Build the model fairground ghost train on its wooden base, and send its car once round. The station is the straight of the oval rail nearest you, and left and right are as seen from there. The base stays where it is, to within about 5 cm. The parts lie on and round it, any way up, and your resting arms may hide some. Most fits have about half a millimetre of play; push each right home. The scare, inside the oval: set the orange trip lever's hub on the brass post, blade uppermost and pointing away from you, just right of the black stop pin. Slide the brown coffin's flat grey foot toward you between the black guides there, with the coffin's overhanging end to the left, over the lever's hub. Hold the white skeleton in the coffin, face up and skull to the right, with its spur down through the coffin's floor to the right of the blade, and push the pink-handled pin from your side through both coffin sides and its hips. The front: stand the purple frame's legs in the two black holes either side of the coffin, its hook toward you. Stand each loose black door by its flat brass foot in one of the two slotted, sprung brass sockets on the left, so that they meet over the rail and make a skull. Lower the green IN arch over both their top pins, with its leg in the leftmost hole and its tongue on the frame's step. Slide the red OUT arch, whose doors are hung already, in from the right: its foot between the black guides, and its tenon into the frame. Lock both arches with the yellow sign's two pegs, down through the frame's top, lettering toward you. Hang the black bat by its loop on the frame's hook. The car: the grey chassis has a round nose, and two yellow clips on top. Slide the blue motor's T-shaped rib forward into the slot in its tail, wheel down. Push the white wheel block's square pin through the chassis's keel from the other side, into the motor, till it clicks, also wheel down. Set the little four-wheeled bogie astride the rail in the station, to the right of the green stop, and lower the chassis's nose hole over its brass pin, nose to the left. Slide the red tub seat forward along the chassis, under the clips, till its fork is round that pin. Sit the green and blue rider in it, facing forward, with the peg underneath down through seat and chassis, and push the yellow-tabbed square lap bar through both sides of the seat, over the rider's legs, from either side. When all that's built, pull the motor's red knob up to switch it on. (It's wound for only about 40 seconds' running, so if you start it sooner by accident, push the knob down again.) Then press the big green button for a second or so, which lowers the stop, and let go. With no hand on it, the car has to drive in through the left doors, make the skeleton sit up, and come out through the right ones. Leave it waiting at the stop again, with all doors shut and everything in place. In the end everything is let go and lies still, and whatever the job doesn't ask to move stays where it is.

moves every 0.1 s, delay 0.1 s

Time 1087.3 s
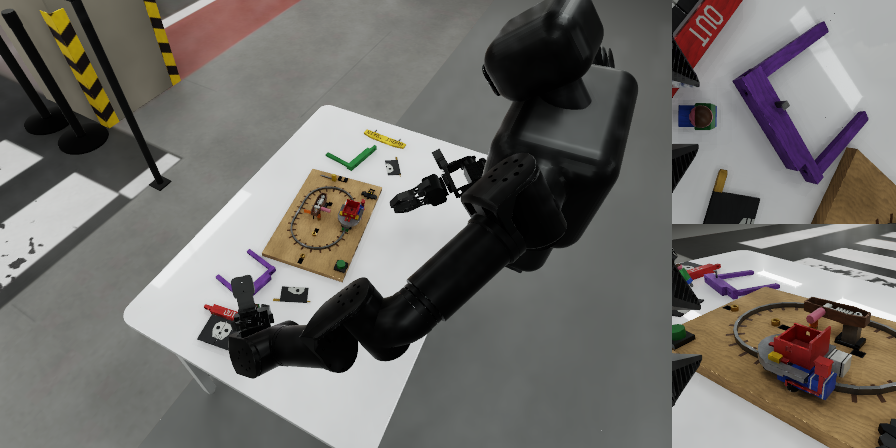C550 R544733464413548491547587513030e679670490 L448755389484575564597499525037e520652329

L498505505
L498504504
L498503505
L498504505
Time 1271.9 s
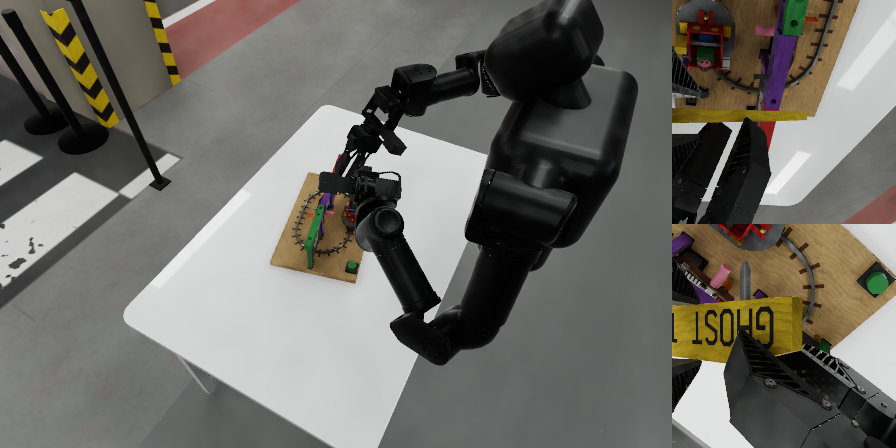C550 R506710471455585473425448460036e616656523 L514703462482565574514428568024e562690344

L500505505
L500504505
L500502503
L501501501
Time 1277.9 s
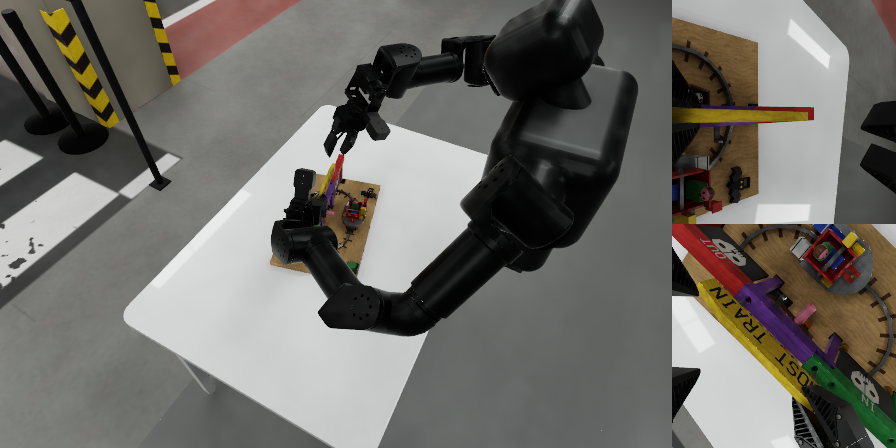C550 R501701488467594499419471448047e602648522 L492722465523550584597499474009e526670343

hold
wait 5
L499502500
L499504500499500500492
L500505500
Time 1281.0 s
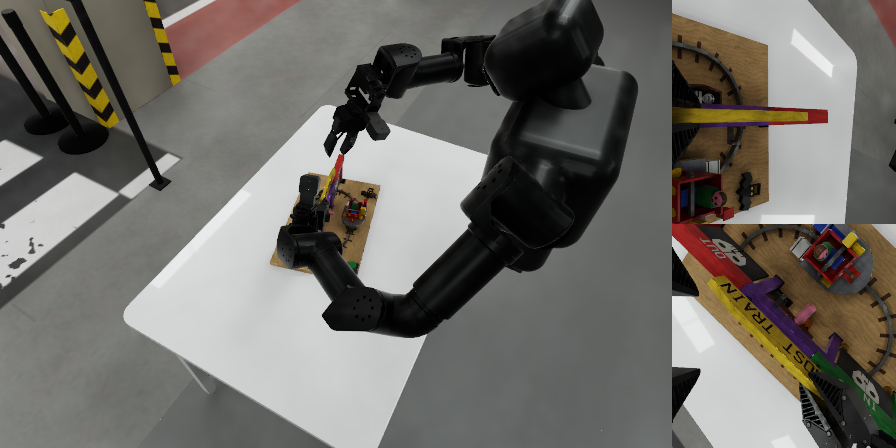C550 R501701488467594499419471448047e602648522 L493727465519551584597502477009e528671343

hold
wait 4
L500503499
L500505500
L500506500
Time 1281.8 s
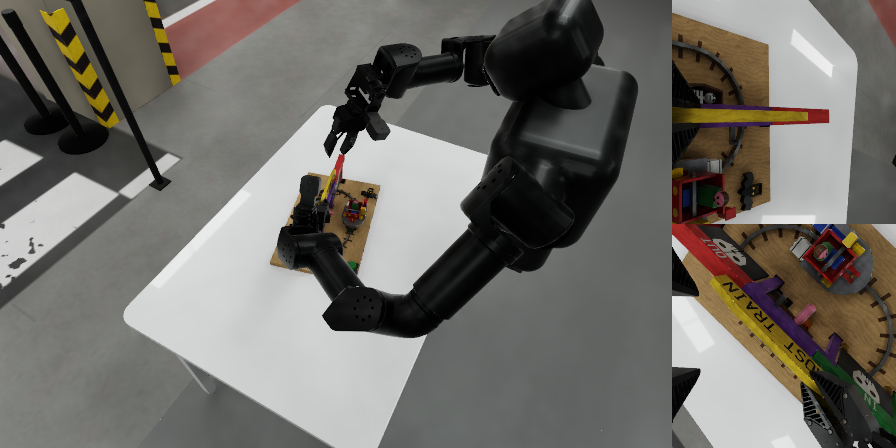C550 R501701488467594499419471448047e602648522 L493727465519551584597502476009e528671343

L500505500500500499492
L500503500
hold
hold
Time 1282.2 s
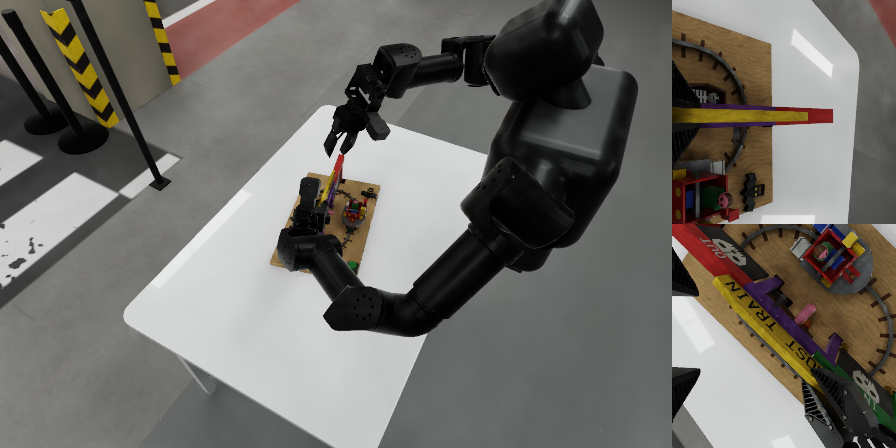C550 R501701488467594499419471448047e602648522 L493729465519550584597502477009e528672344

hold
L500501499499500499514
L500501499499500499510
L500499500500500500508
L500497501
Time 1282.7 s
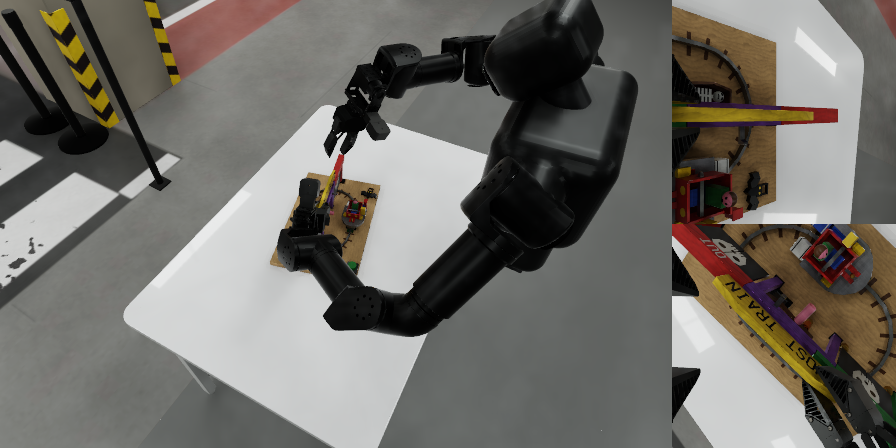C550 R501701488467594499419471448047e602648522 L493730464520551584597501477017e528672344

L500498501
hold
hold
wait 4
R504506503499502499484 L499496495
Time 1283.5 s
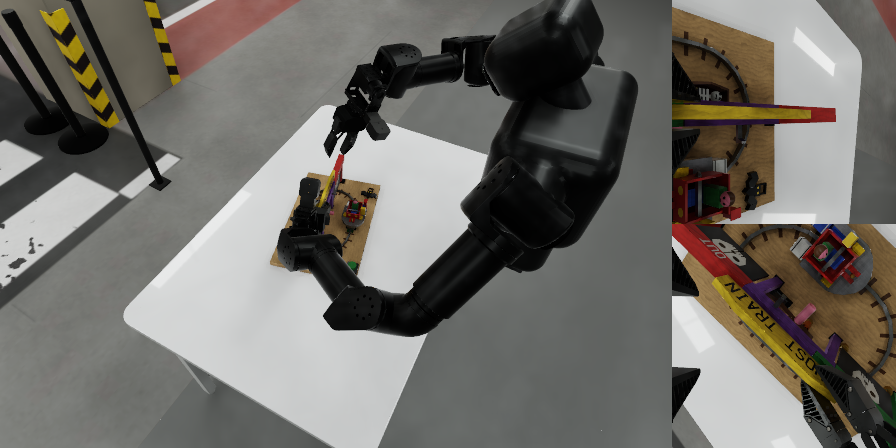C550 R501701488467594499419471448047e602648523 L493729465520551584597501476017e528672344

R509512507498505498484 L497493490
R515521512495509496488 L496493488
R519525514494511496495 L497494488
R513518510496508497500 L499496492
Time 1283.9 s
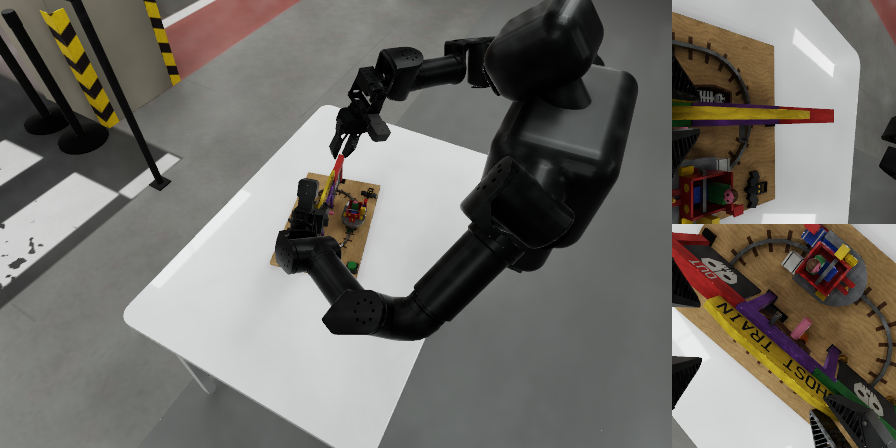C550 R506708493471596498413473458032e606650523 L492726461519551584597502476017e528670340

R513518508495508496500 L497493486
R516522512493512495500 L495488478
R515521513495511496500 L493489480
R515520512495511496500 L495492484
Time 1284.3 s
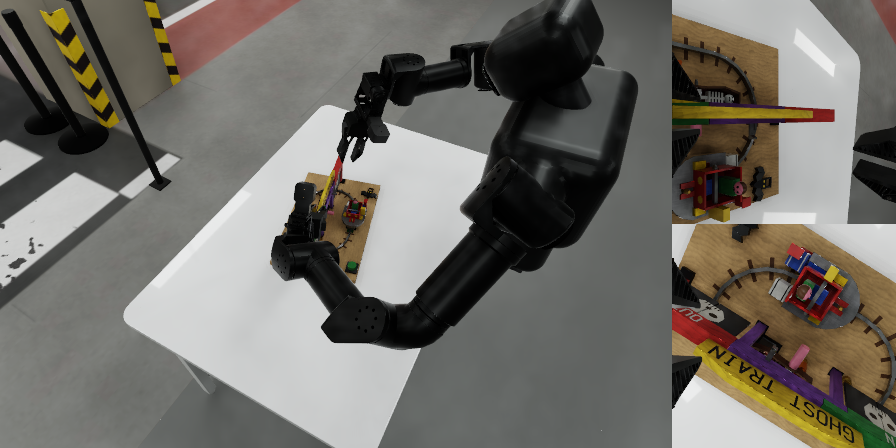C550 R512716497476597495407476472032e611652524 L490723454519551584597501477017e528667335

R517523512493513495500 L495493484
R513519511495510496500 L494496487
R513519511495511495500 L498498495
R516522513493514494500
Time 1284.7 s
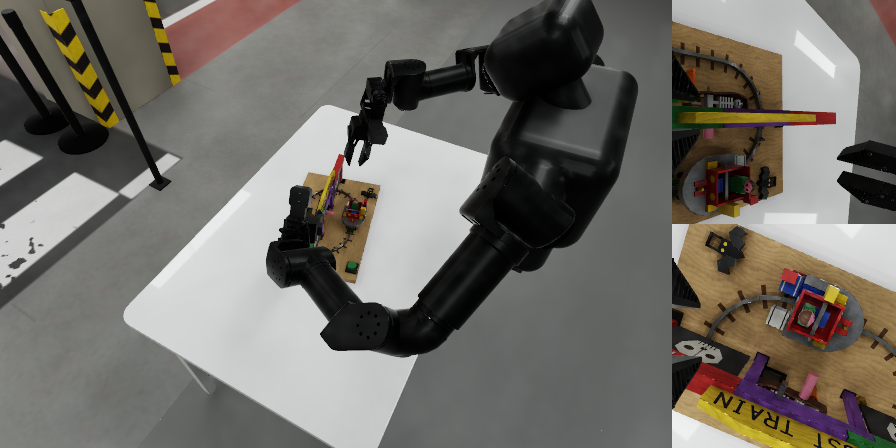C550 R517723501481598491403480488032e615655524 L489721449519551584597501477018e528665331

R514518512495510496500
R514518512495510496500
R516522513493513495500e510511496
R514520512495511496500e508510496
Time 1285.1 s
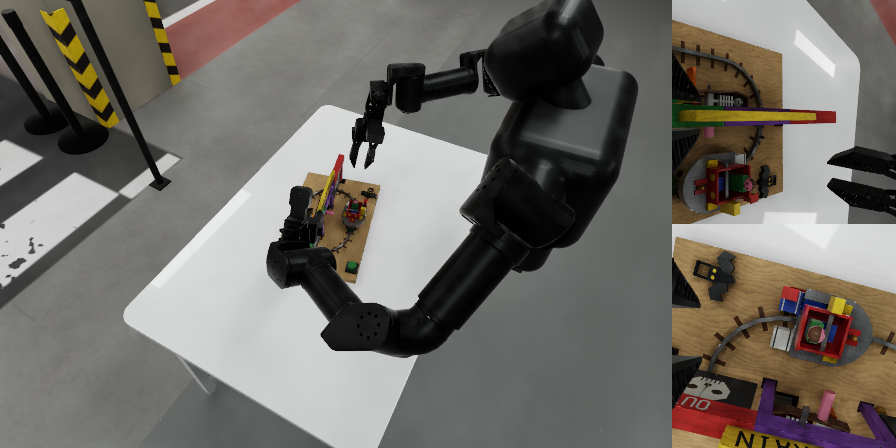C550 R524731506486598485401487505032e618657523 L489721449520551584597501477018e528665331

R514520511495511496500
R515522513494512495500
R516521514495511495500
R513518511496509496500
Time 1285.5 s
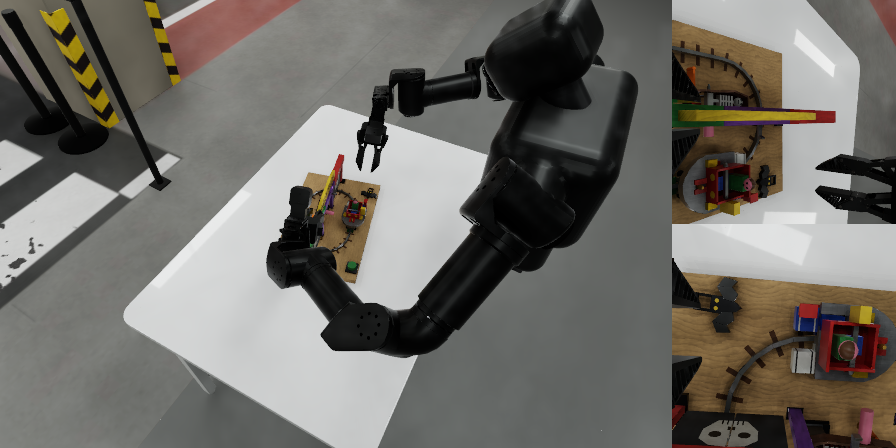C550 R529739510490597480402494520032e621660522 L489721449520551584597501477018e528665331

R511516510497507497500
R511516510497507498500
R509513507498506498500
R507509506498504498500
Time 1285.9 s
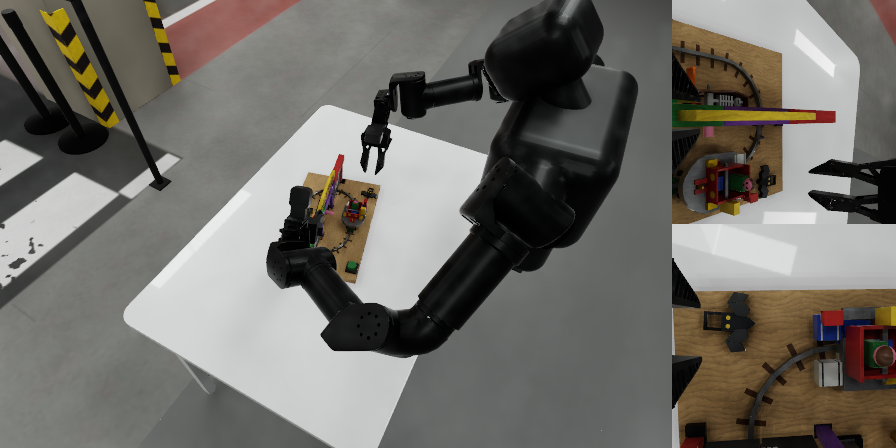C550 R533744513491597477404498528032e622661522 L489721449520551584597501477018e528665331

R503508502
R501508500
R501509498
R501509498500501500500
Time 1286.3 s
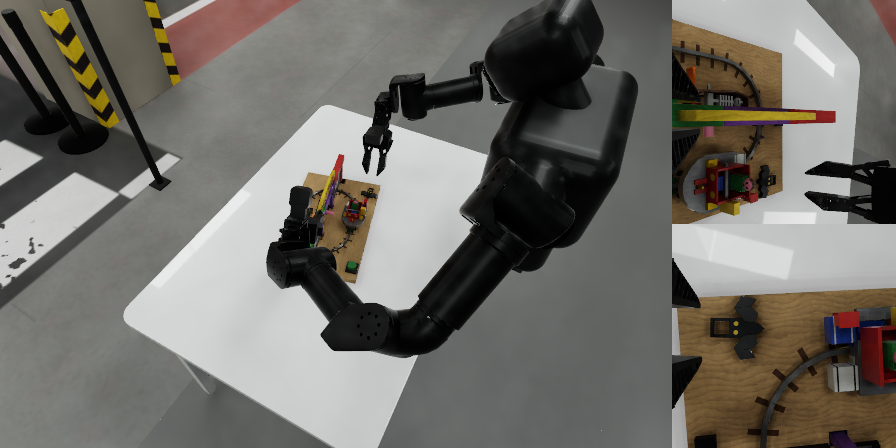C550 R534747515491597476405499531032e623661521 L489721449520551584597501477018e528665331

R501509499
R501509499
R501506499
R501503498
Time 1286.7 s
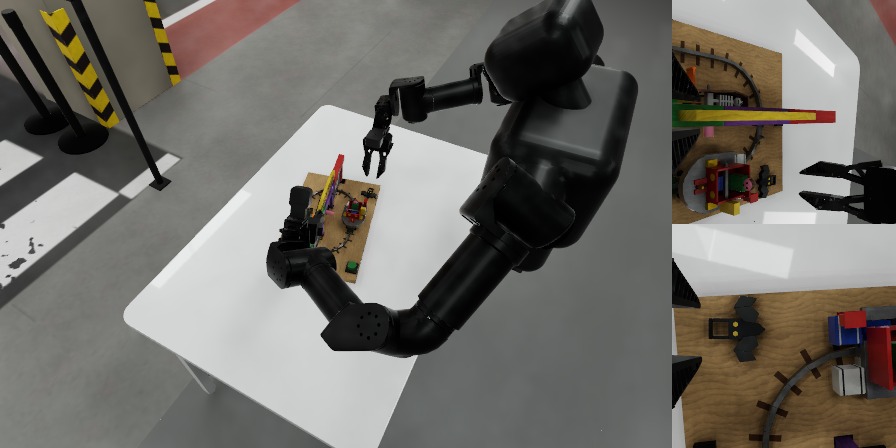C550 R535750514491597476405499532032e623662521 L489721449520551584597501477018e528665331

hold
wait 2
R499506498499501500500
R498511496
R499515495
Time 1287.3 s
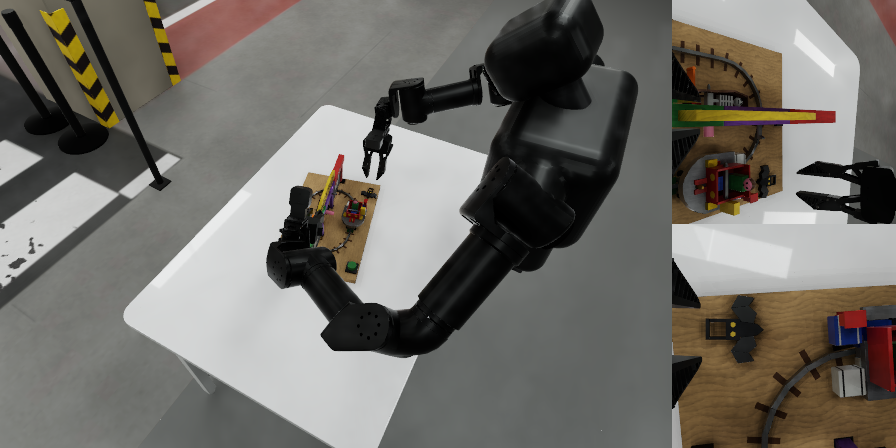C550 R534752514491597476405499532032e622663520 L489721449520551584597501477018e528665331

R500515496
R501510498
R500507498
R499508498
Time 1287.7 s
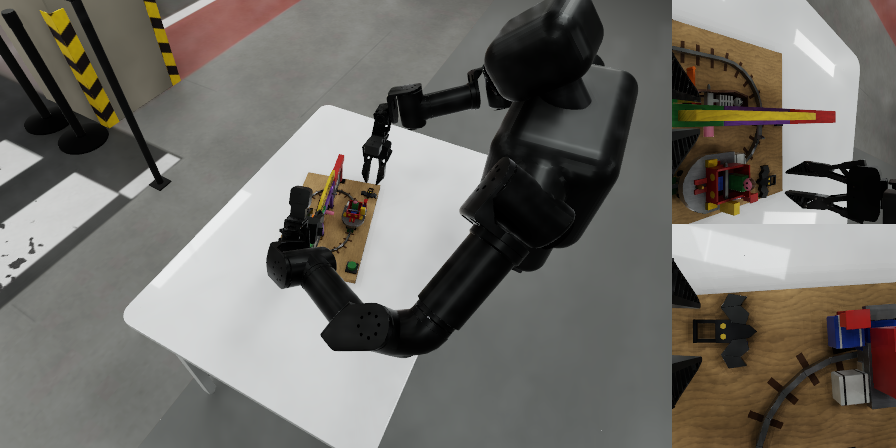C550 R534756513491597476405499532032e621665519 L489721449520551584597501477018e528665331

R500509497
R501509498
R500506498
R500506498
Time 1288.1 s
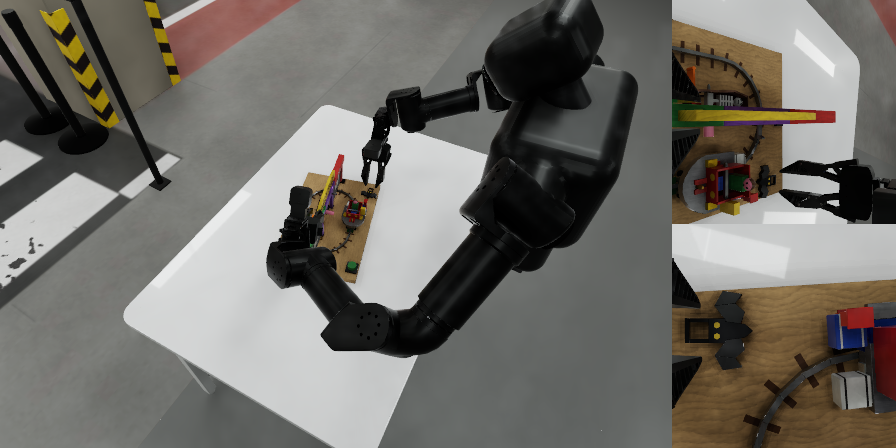C550 R534759512491597476405499532032e620666518 L489721449520551584597501477018e528665331

R499507499
R500507499
R500504499
hold
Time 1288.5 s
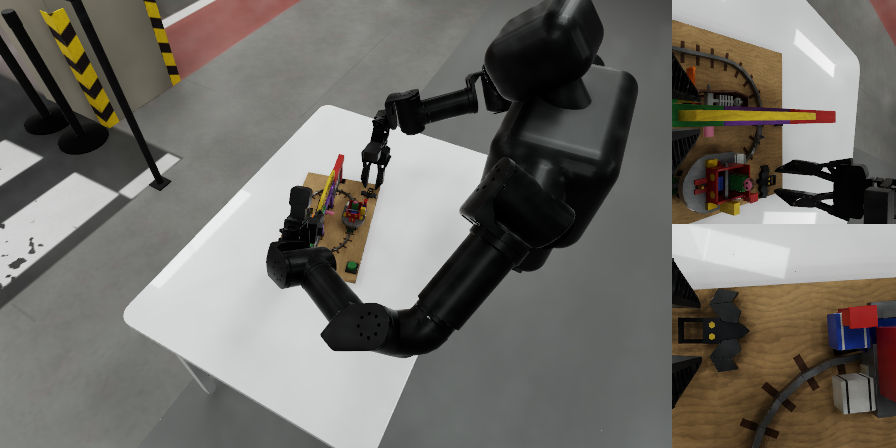C550 R534761511491597476405499532032e619666517 L489721449520551584597501477018e528665331

R500501499500500500469
R501500500500500500469
R501500500500500499477
R501500500500500499484
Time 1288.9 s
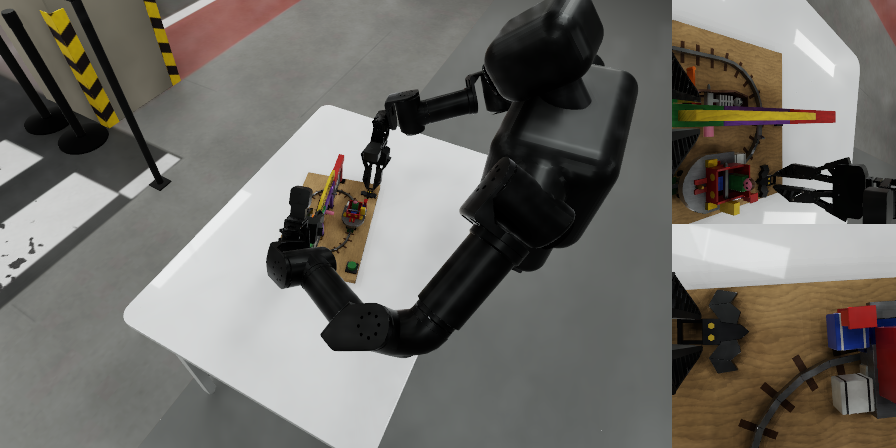C550 R534761511491597476405500532018e619666517 L489721449520551584597501477018e528665331

R500500500500500500484
R500500500500500500484
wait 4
R500494500
R500488500
R497477500501499501490
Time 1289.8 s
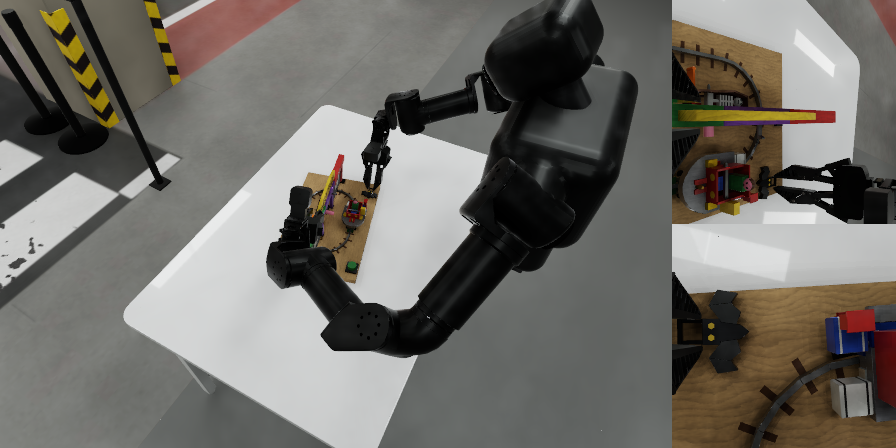C550 R534760511492597476405501532018e620665518 L489721449520551584597501477018e528665331

R495468499502498502490
R491464494508494505490
R489465490512490508490
R489469484512487508490
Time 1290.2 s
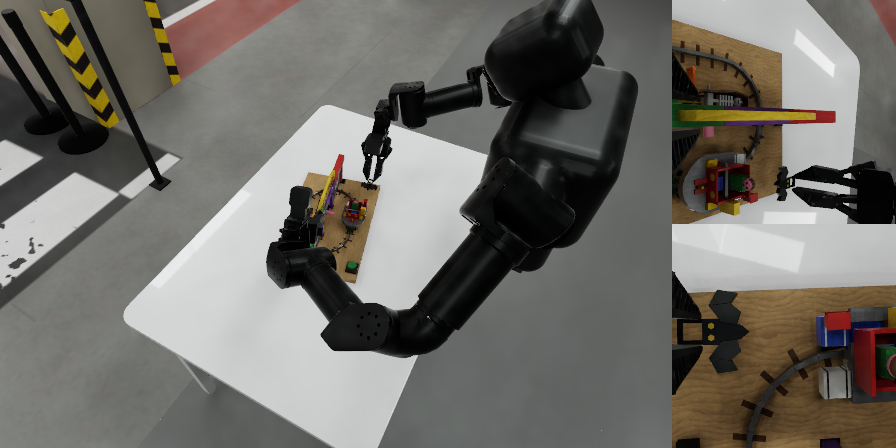C550 R532747509488598485403492525018e623663520 L489721449520551584597501477018e528665331

R491473487513488507490
R491477488513488507490
R492480487513488507490
R493482489514488508490
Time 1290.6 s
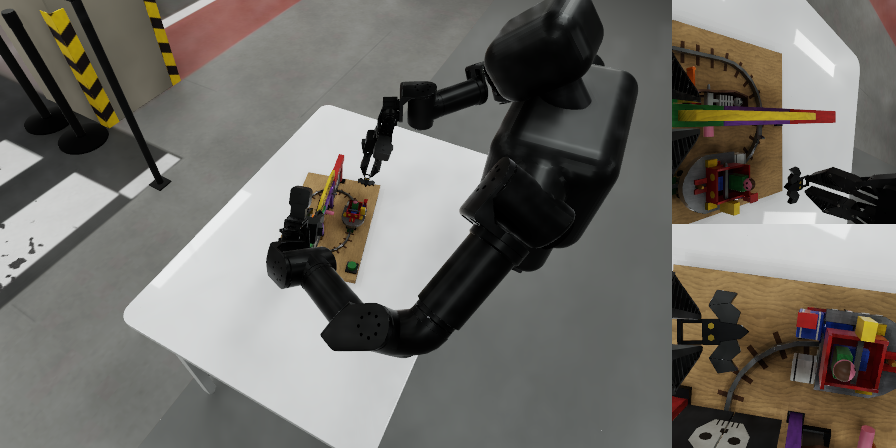C550 R529739506481598499402481508018e624661522 L489721449520551584597501477018e528665331

R493484488513488508490
R493487489513488507490
R492487489513488507490
R494489489513488507490
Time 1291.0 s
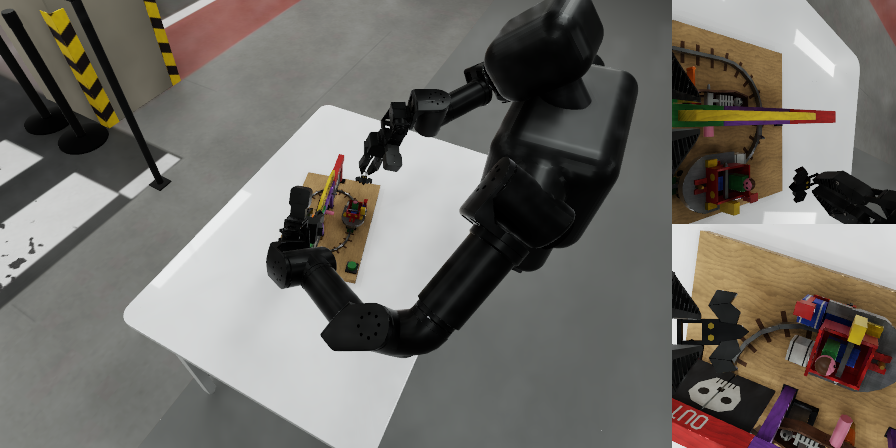C550 R525732502467593516406469484018e625660522 L489721449520551584597501477018e528665331

R494491489513488507490
R494494489513488506490e503506496
R494494489513488506490e503507496
R495497488512489506490
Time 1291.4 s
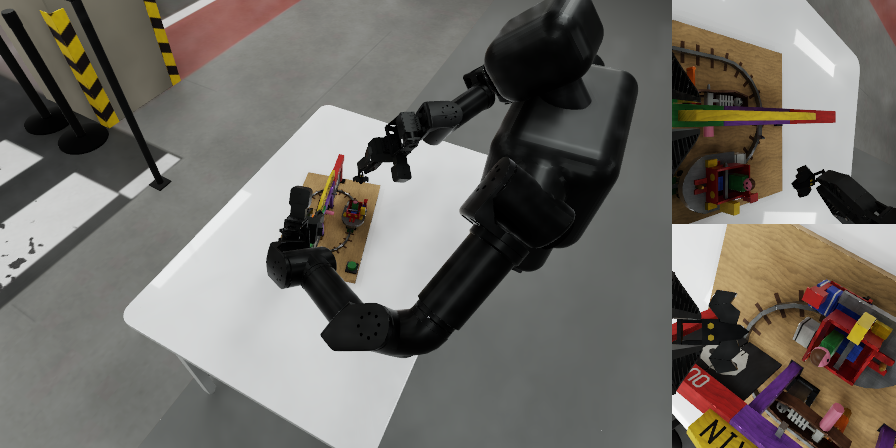C550 R522728500456586526413466465018e626661522 L489721449520551584597501477018e528665331

R495498489513489507490
R495499488513488507490
R496500488513488506490
R496501489513488506490
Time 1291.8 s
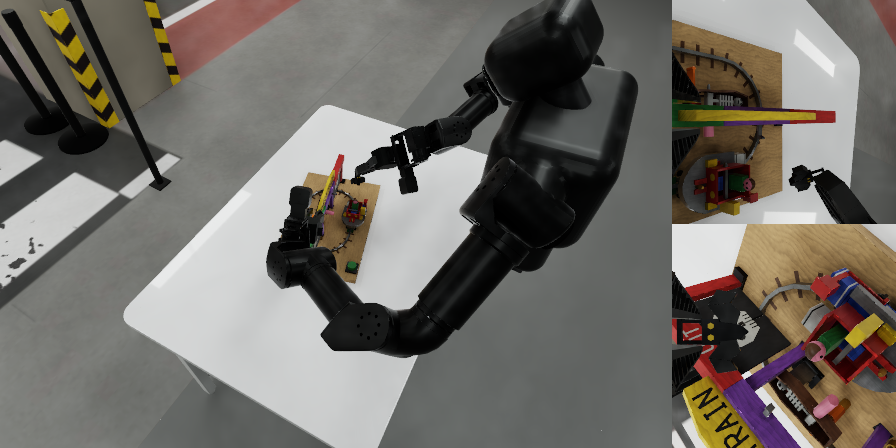C550 R519726496442574534424465445018e627663521 L489721449520551584597501477018e528665331

R495502490513488506490
R496504490513488506490
R495504490513489506490
R496506490513489505490
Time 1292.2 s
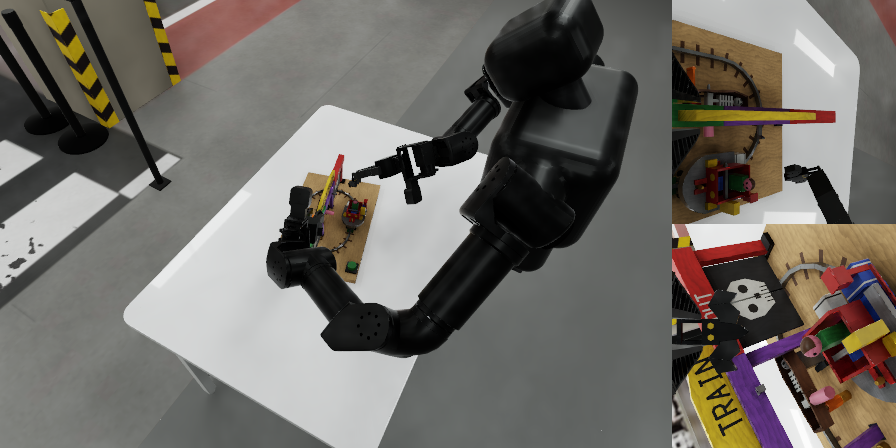C550 R517726492429560536438471427018e628664520 L489721449520551584597501477018e528665331

R495507490513488506490
R494508490514488506490
R495510490514489506490
R493511489513489506490
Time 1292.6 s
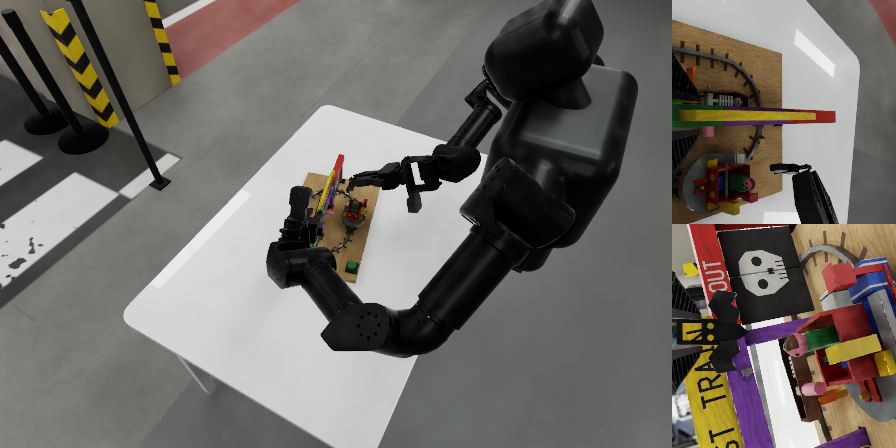C550 R514727488417545534454481413018e627667518 L489721449520551584597501477018e528665331

R494513489513489506490
R493514490512491506490e499513488
R495516492509493504490e499513488
R496514494507495503490
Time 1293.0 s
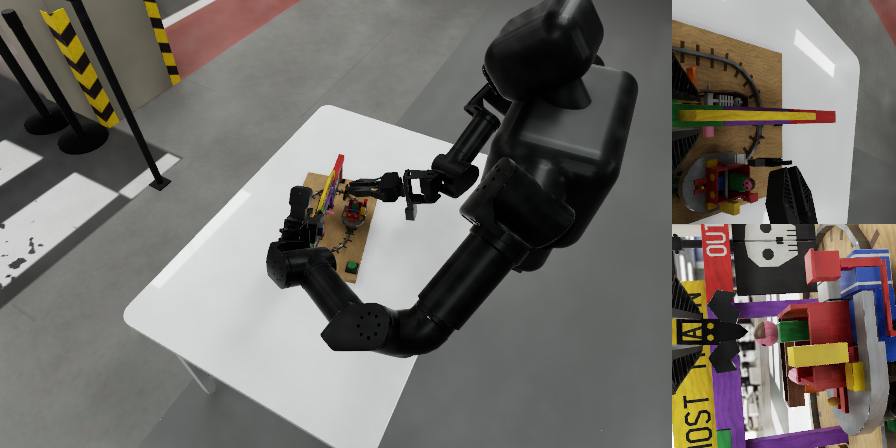C550 R511731484409532528469494405018e626670514 L489721449520551584597501477018e528665331

R496508497505496502490
R495506497502497501490
R494503500
R492502500501499501490
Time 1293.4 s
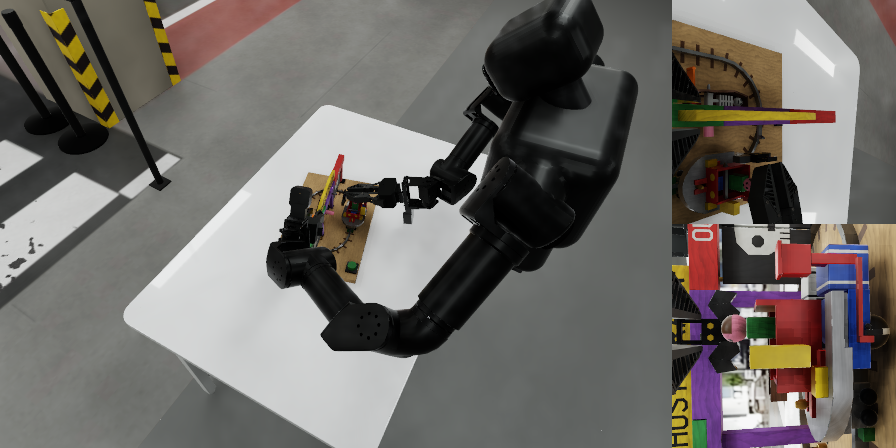C550 R509735482407528525474498403018e625673511 L489721449520551584597501477018e528665331

R492502501
R491501501502499501490
R493500501
R496499500
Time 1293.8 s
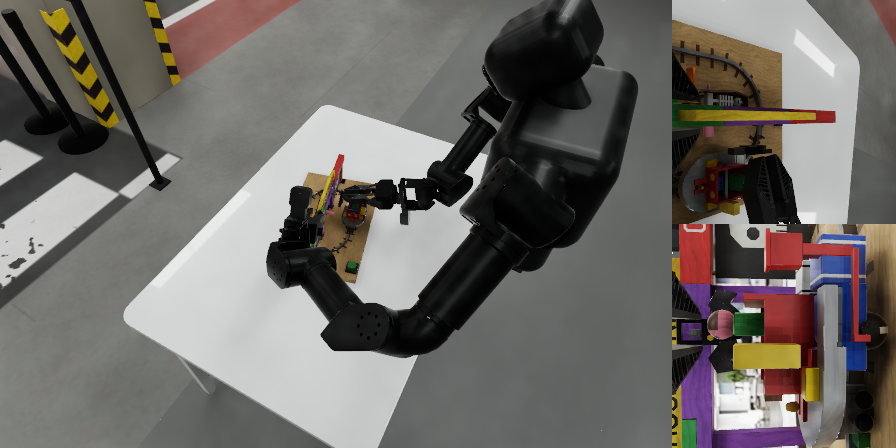C550 R507736482407527524475500403018e624674510 L489721449520551584597501477018e528665331

R498499500
R498498500
R499498500
R499498500
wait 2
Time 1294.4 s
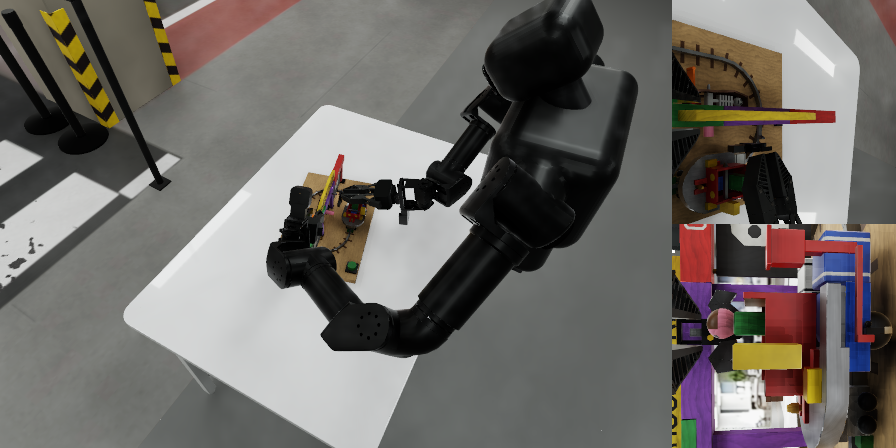C550 R506736482407526524475500403018e623674510 L489721449520551584597501477018e528665331

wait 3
R498500501
R496500501499499498490
R495500502
R495498502
R495500501
R495501501
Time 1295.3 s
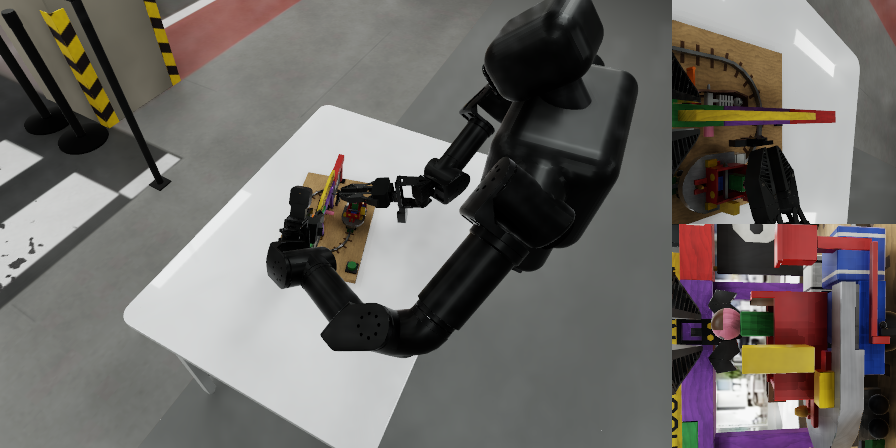C550 R504736483407528523476500403018e622673511 L489721449520551584597501477018e528665331

R495501501
R495501502
R495501501
R495500502
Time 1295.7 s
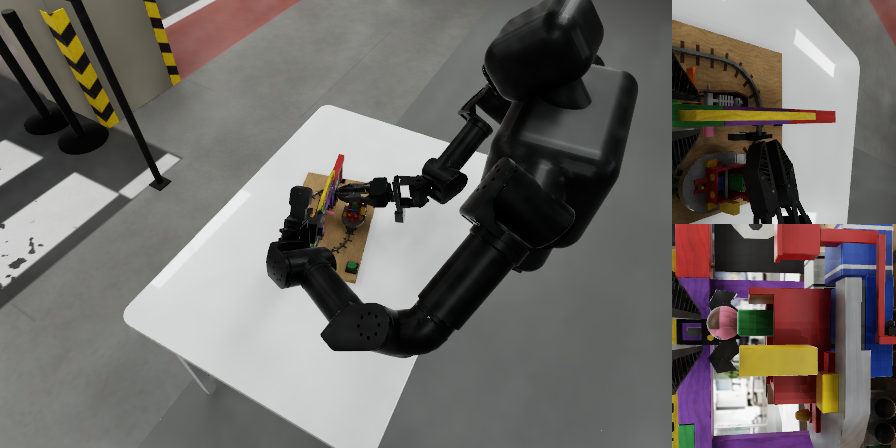C550 R502736483407528523476500403018e621673510 L489721449520551584597501477018e528665331

R497500501
hold
hold
hold
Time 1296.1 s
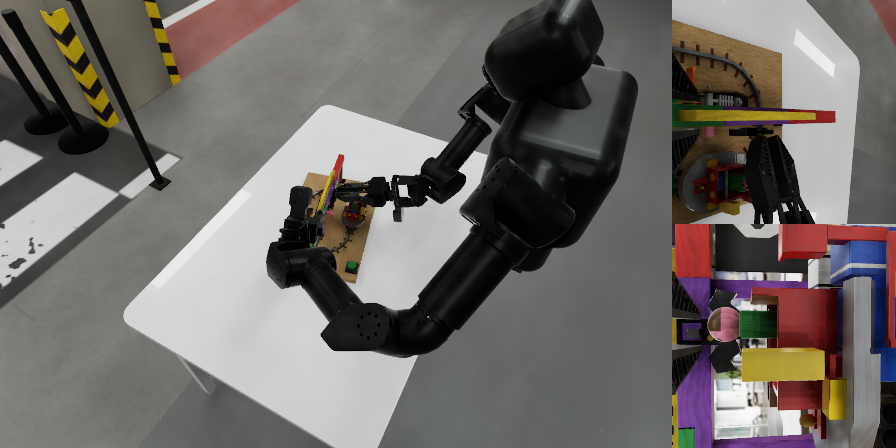C550 R502735483407528523476500403018e621673510 L489721449520551584597501477018e528665331

R500503499
R500505500
R501506500
R501506500500501500490
R501504499
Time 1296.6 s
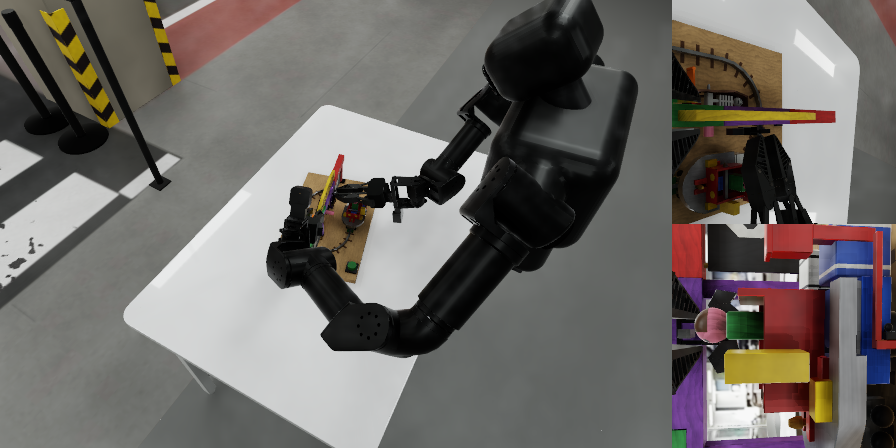C550 R501737484407528523476500403018e620674509 L489721449520551584597501477018e528665331

hold
hold
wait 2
R500500500500500500514
R500500500500500500510
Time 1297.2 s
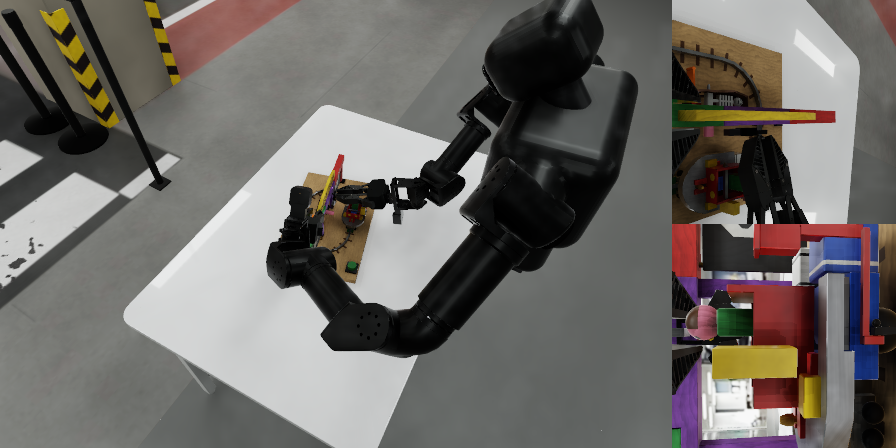C550 R502738483407528524475500403018e620674509 L489721449520551584597501477018e528665331

R500500500500500500508
hold
hold
hold
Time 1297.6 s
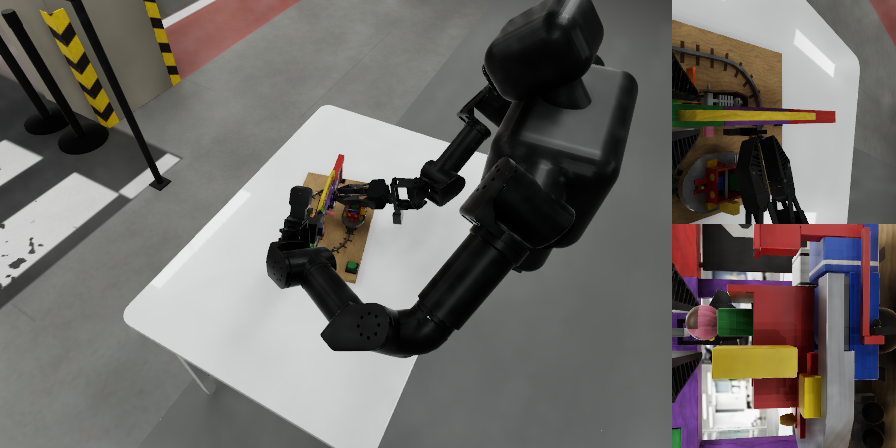C550 R502738483407528524475500403026e621674509 L489721449520551584597501477018e528664331

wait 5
R506498498 L506499495495500501482
R511496497 L513497490491500502482
R520495495 L520499487486501504488
R525494493 L523503486483501504500
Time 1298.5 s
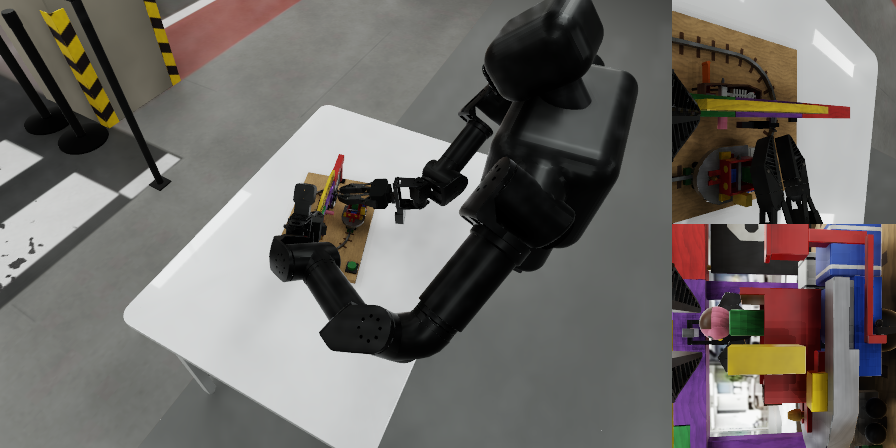C550 R505736483407527524475500403026e623673511 L493722445518562577597500477000e527661328

R522492496495504496500 L523506486482501505500
R516490499490508493500 L521508487482501505500
R509487500487509493500 L521512488482501505500
R506488502487510493500 L520514488482501505500
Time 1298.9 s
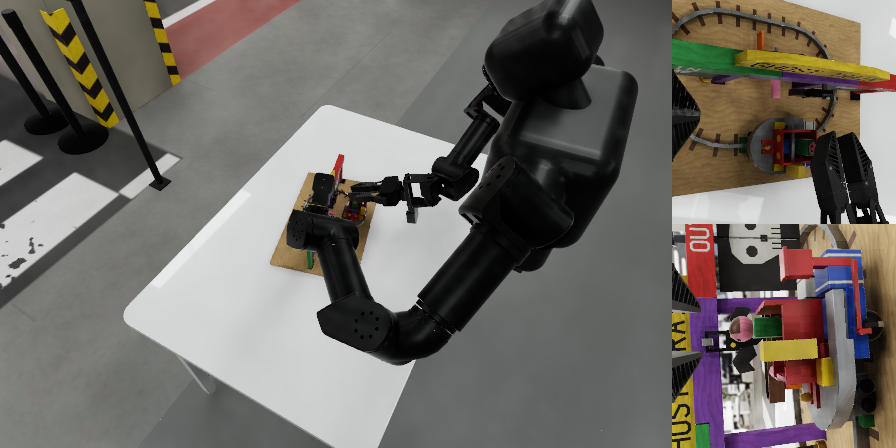C550 R512734483411537528467493406026e626671514 L500725439514579560597500477000e525657327

R506491503487510493500 L522518488482501504500
R505493502487510493500 L521521488482501505500
R504495503488510494500 L521525488483501505500
R502495502489509495500 L521527488485502504500
